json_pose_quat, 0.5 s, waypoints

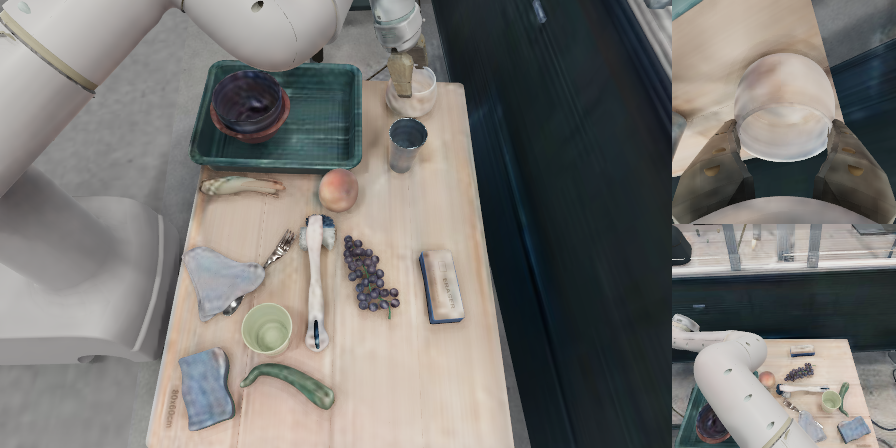R 758 319 67, 33 -18 -93, 47 88 0, 96. Camera 566 -383 768, 2 45 -89, 100 -3 1
{"arm": {"position": [0.758, 0.319, 0.067], "rotation": [0.185, 0.239, 0.952, -0.047], "gripper": 0.096}}

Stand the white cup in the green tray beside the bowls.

{"arm": {"position": [0.731, 0.312, 0.148], "rotation": [0.186, 0.238, 0.952, -0.046], "gripper": 0.094}}
